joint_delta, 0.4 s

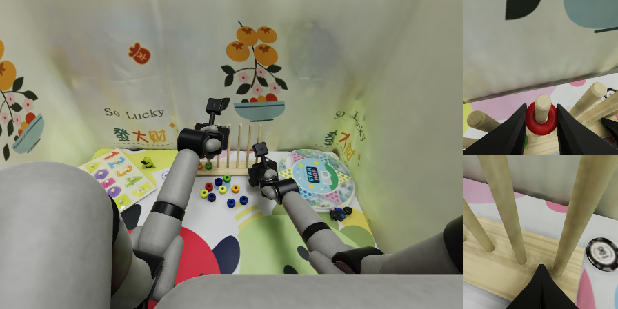R joints -1 -6 -12 -70 -9 15 -6, 632 -26 23, 80 30 -52, 35 -94 0, 0. L joints -3 7 -12 -107 8 50 1, 644 101 175, 80 -19 -57, -24 -97 -1, 26. Torso joints 690. Base. Camera 67 60 667, 70 0 -71, 0 -100 1

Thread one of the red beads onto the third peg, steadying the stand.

R501501499499501499500500 L560456507529430381507498 B500500500
